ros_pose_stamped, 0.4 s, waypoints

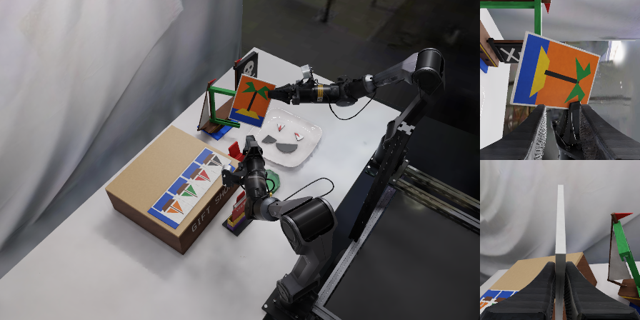R 366 -123 281, 83 56 -2, 49 -74 -46, 6. L 318 63 254, 66 -75 1, -1 1 100, 26. Camera -109 693 1158, 36 -49 -79, -81 -59 0
right_pose: {position: {x: 0.3664, y: -0.1233, z: 0.2811}, orientation: {x: -0.713, y: -0.039, z: -0.602, w: 0.356}}
right_gripper: {position: 0.0060}
left_pose: {position: {x: 0.3179, y: 0.0633, z: 0.2541}, orientation: {x: 0.656, y: 0.251, z: 0.252, w: 0.666}}
left_gripper: {position: 0.0262}

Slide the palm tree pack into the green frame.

right_pose: {position: {x: 0.3600, y: -0.1420, z: 0.2307}, orientation: {x: -0.745, y: -0.080, z: -0.615, w: 0.245}}
right_gripper: {position: 0.0000}
left_pose: {position: {x: 0.3180, y: 0.0635, z: 0.2501}, orientation: {x: 0.660, y: 0.255, z: 0.250, w: 0.661}}
left_gripper: {position: 0.0267}
